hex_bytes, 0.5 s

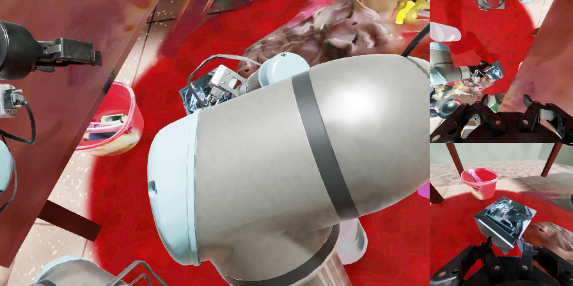R -312 811 532, -57 75 34, 52 0 86, 67. L -437 458 460, 8 88 46, -99 0 17, 88. Camera 868, -35 81 47, 92 40 0

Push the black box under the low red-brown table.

9168418FA7C486082B3E6800800800800800800000
